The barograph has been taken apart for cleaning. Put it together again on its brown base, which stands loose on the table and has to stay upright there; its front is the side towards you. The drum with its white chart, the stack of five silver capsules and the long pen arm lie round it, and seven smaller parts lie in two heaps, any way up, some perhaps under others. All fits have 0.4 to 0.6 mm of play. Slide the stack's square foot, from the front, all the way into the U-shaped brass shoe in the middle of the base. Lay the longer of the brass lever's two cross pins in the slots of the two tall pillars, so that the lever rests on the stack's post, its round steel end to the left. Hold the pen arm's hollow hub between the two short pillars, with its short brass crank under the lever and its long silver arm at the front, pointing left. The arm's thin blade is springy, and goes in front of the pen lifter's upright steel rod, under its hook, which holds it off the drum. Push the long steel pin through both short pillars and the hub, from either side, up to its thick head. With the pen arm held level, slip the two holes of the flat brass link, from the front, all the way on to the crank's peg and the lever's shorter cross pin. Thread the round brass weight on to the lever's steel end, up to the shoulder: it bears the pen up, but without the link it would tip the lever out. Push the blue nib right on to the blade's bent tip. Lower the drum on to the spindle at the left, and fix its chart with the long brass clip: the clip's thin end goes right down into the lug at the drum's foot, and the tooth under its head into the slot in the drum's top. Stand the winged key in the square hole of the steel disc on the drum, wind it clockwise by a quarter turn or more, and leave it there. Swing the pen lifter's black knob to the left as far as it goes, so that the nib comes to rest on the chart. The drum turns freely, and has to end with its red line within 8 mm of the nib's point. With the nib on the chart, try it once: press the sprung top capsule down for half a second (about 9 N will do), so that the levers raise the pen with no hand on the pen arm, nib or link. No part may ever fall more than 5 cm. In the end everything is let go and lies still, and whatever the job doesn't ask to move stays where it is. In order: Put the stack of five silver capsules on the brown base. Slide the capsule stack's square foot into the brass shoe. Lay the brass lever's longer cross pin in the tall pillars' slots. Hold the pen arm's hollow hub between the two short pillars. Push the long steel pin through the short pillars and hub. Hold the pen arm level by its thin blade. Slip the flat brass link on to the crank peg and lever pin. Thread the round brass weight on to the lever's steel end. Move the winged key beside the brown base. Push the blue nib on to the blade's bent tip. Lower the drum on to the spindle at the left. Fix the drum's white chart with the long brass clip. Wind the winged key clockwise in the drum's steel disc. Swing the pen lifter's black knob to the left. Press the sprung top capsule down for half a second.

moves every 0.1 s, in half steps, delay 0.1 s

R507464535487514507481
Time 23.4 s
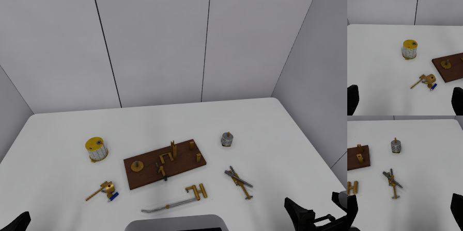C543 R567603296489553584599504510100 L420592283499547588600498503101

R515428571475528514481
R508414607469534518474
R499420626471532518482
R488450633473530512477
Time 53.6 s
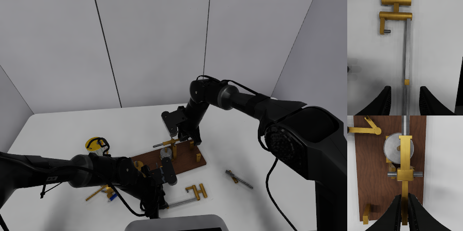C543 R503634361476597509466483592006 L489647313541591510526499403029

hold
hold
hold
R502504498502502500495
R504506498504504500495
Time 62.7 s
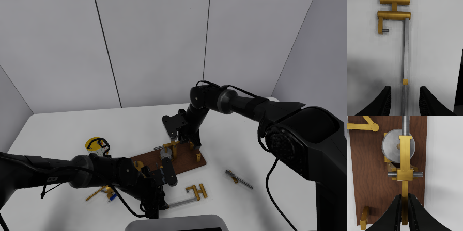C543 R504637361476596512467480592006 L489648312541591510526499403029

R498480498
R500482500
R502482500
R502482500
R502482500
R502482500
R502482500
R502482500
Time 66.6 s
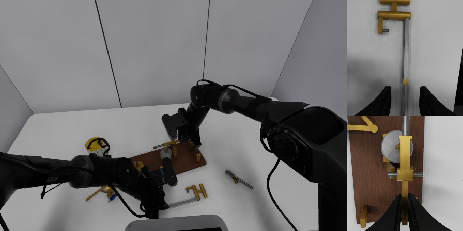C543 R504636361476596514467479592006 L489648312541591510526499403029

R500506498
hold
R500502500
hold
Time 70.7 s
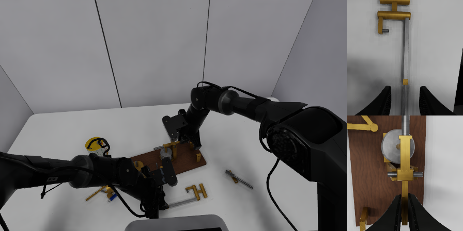C543 R504637361475596513467479592006 L489648312541591510526499403029

R494508496500500500495
R492514497
R494514498
R498516500
R500500500
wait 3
R500490500
R502476500
R502470500
R504464500
R502472502
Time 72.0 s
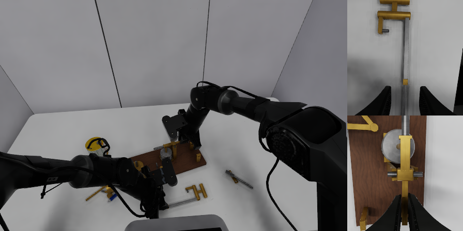C543 R504637361476596513467479592006 L489648312541591510526499403029

R500478502
R500488502
R500490502
R502488502
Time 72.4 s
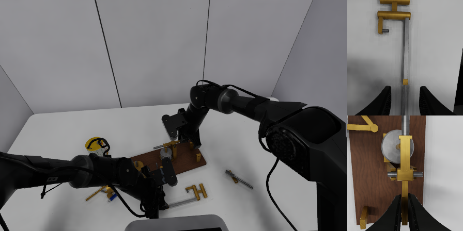C543 R504636361476596513467480592006 L489648312541591510526499403029

R502486500
R502486500
R502486500
R502486500
R502486500
R502486500
R502490500
R502494500
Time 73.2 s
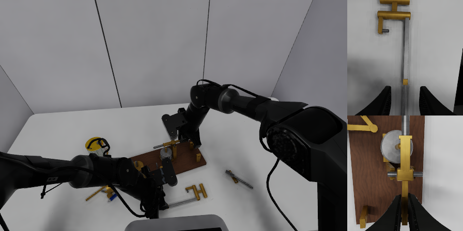C543 R504636361476596513467479592006 L489648312541591510526499403029

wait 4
R502500498
hold
hold
R500504500
R500504500
R500504500
R500506500
R500506500
R500506500
R500506500
R500506500
R500506500
R498504502
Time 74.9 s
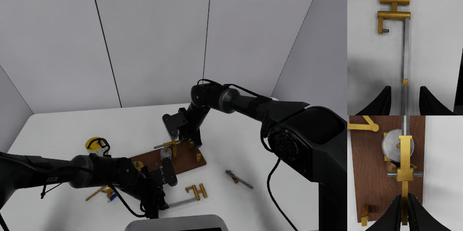C543 R504635361476596513467479592006 L489648312541591510526499403029

R498504504
R498504502
hold
hold
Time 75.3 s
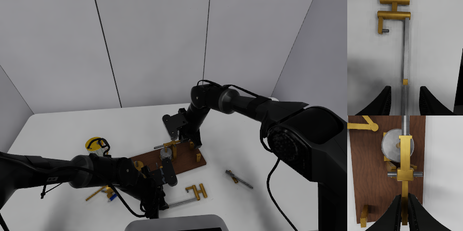C543 R504636361476596513467479592006 L489648312541591510526499403029

R500502500
hold
R500504500
R500504500
R500504500
R500506500
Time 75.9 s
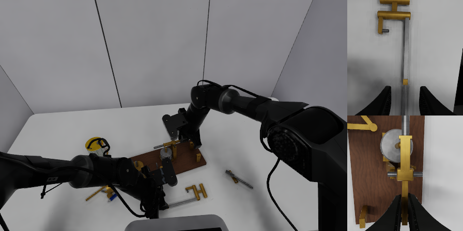C543 R504636362475596514467478592006 L489648312541591510526499403029

R500506498
R500506498
R502504498
R502504500
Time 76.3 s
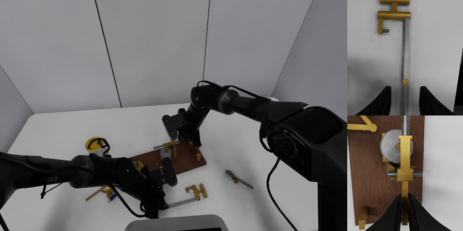C543 R504636362475596514467478592006 L489648312541591510526499403029

R502508500
R502510500
R502514500
R500500500
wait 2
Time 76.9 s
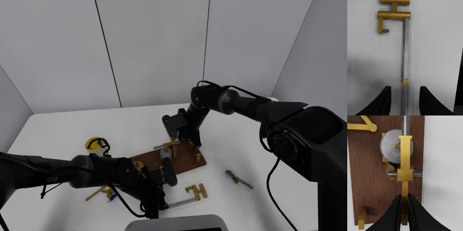C543 R504636362475596514467478592006 L489648312541591510526499403029

hold
R504506500
R508510501
R510512501498502498495
R512514501
R516516501498504496495
R518516501498504496495
R520518501496504496495
R522520506498504496495
R523520508498504494495
R518520503498504496495
R512520499498502496495
R508520497496500498495
R504520494
R502520494
R503522492
R503524490
R498520494498498498495
R494516498498498500495
R492512499
R492512501500500500495
R490510501500500502495
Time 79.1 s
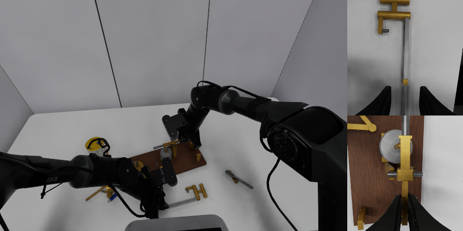C543 R503636362475596515466477591006 L489648312541591510526499403029

R492516497
R494522496
R496526494498500500495
R500500500500500500495
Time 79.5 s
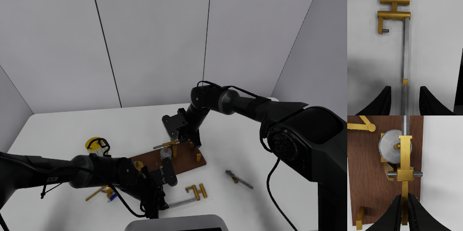C543 R503636362475596515466477591006 L489648312541591510526499403029

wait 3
R502508498
R506512496496502498495
R508512499
R510512495494502496495
R513516493494502494495
R515518489492502493495
R517522485490502493495
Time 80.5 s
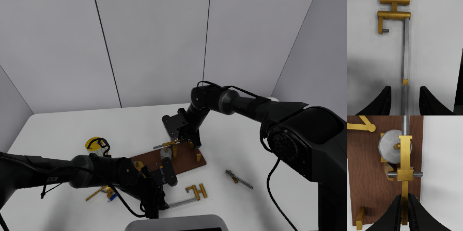C543 R503636362475596515466477591006 L489648312541591510526499403029

R517522485490502493495
R517522485490502493495
R521524484489502491495
R523526482489502491495
R524526480487502489495
R526528478487500489495
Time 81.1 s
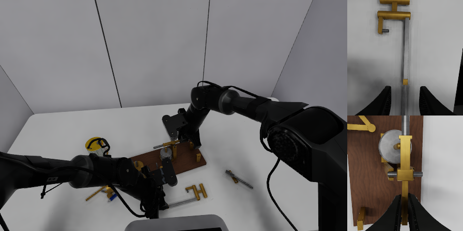C543 R503636362475596515467477592006 L489648312541591510526499403029

R528530476485500489495
R520528477487500491495
R514528479489500491495
R507524480490498493495
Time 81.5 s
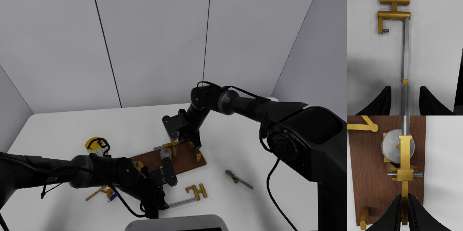C543 R504637361476596513467479592006 L489648312541591510526499403029

R501522482492498495495
R501522482492498495495
R501522486494500498495
R501520488
R499518490496500498495
R496514494
R494512496498500500495
R494506498500500500495
R492500499502500502495
R490496501504500502495
R490496503
R488494505506500504495
R487492507506502504495
R488498505506500504495
R490504503
R490510503504500502495
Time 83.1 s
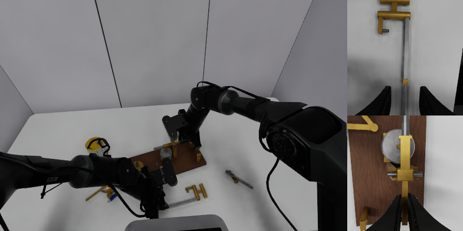C543 R504637361476596513467479592006 L489648312541591510526499403029

R490514501502498502495
R492520499
R492520499500498500495
R494516502
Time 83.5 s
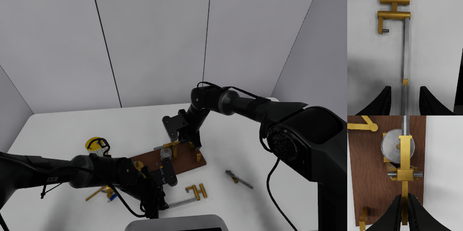C543 R504637361475596514467478592006 L489648312541591510526499403029

R498510504500502500495
R498512504
R498512504
R498512502
R496512502
R496512502
R496512502
R498512502
R496512502
R498506504
R500500504502500498495
R500500504
R500498502
R500496502
R498492502
R498490500
R498486500
R500484500
R498492500
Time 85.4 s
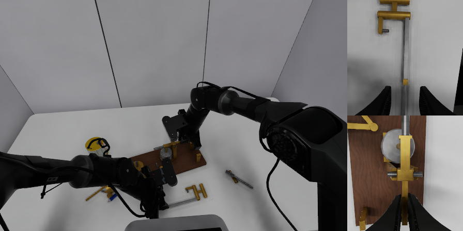C543 R504637361476596514467478592006 L489648312541591510526499403029

R496498498
R496502500
R494508500500500502495
R494510500
R500514504
R504516506500502502495
R502518506
R498514504
R496512502
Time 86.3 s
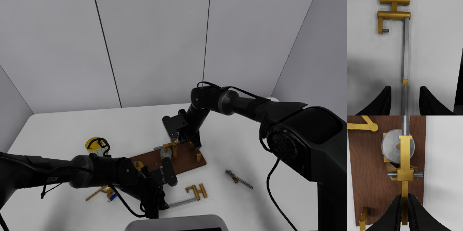C543 R504637361475596514467479592006 L489648312541591510526499403029

R496512502
R496512502
R496512502
R496512502
R496512502
R496512502
R496512502
R496512502
R498506502
R498500504
R498496504502500500495
R498492502
R500486502500500500495
R500484500
R502490500492500495495
R506496500486502493495
